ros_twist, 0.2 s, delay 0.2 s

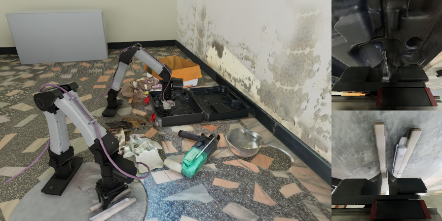R 225 -428 21, -1 0 -100, 71 -71 -1, 16. L 353 337 34, 0 0 -100, -96 -27 0, 13. Camera 523 -958 729, -12 87 -48, 99 13 0

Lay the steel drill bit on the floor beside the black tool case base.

right_twist: {linear: {x: 0.000, y: 0.000, z: 0.000}, angular: {x: 0.00, y: 0.00, z: 0.00}}
right_gripper: {position: 0.000}
left_twist: {linear: {x: 0.002, y: -0.001, z: 0.003}, angular: {x: 0.00, y: 0.00, z: 0.00}}
left_gripper: {position: 0.011}
